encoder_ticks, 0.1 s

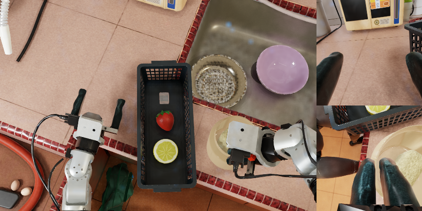R joints 67 -128 -54 -4 69 9 57, 239 -149 116, 3 56 -83, 97 -21 -10, 5. L joints -9 9 1 0 -1 2 -14, 377 143 72, 98 -20 -4, -20 -97 -15, 73. Camera 76 5 922, 32 1 -95, 2 -100 0
2815,588,1438,1999,2837,2156,2695,5,1951,2155,2054,2045,2036,2075,1889,73

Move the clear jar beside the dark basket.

2848,590,1393,2006,2826,2164,2689,20,1951,2155,2054,2045,2036,2075,1889,73
